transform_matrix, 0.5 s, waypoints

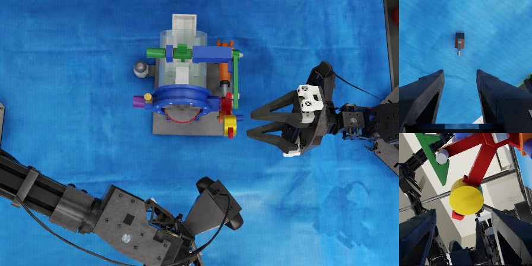R -10 -113 157, -1 100 1, -37 1 -93, 46. L -210 28 91, 0 -1 -100, -77 -63 1, 23. Camera -168 -2 809, 21 -2 -98, 1 -100 2
right matrix: 0.929 -0.369 -0.007 -0.010 0.012 0.011 1.000 -0.113 -0.369 -0.929 0.015 0.157; gripper: 0.046
left matrix: 0.632 -0.775 -0.002 -0.210 -0.775 -0.632 -0.014 0.028 0.010 0.010 -1.000 0.091; gripper: 0.023

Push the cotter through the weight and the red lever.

right matrix: 0.928 -0.371 -0.003 -0.010 0.007 0.010 1.000 -0.113 -0.371 -0.928 0.011 0.157
left matrix: 0.591 -0.807 0.000 -0.208 -0.807 -0.591 -0.009 0.030 0.007 0.005 -1.000 0.053; gripper: 0.022
